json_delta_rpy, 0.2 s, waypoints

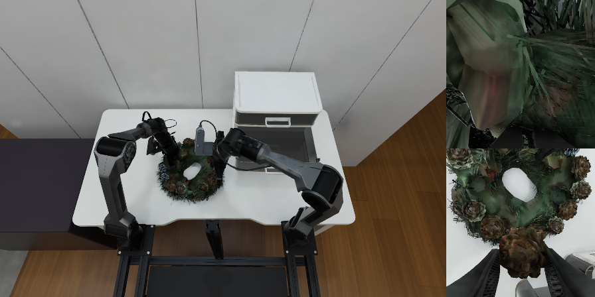R 221 -8 243, 22 26 -94, 97 -7 21, 36. L 318 152 51, -22 -33 -92, 96 10 -27, 1. Camera -184 -22 1040, 49 -2 -87, -2 -100 1

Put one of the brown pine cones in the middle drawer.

{"right": {"position": {"x": 26.7, "y": -40.9, "z": 2.3}, "rotation": {"roll": -2.1, "pitch": -2.6, "yaw": -1.5}, "grip": 0.00}, "left": {"position": {"x": -14.9, "y": 11.4, "z": -23.3}, "rotation": {"roll": 2.3, "pitch": 2.8, "yaw": -1.2}}}
